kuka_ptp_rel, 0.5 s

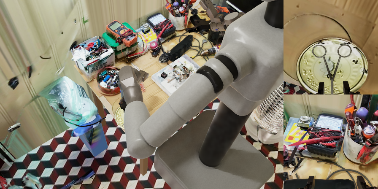R joints -14 11 -1 -105 2 35 7, 468 -232 159, 80 12 -58, 15 -99 1, 70. L joints -11 50 42 -97 24 50 -64, 319 305 50, 0 -1 -100, -93 -37 0, 32. Camera -252 703 1239, 43 -35 -83, -63 -77 1

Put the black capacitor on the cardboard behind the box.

L: PTP_REL {A1 -8.46, A2 -2.92, A3 6.94, A4 -2.03, A5 -2.93, A6 1.13, A7 -1.32}
L: GRIP(39.2)
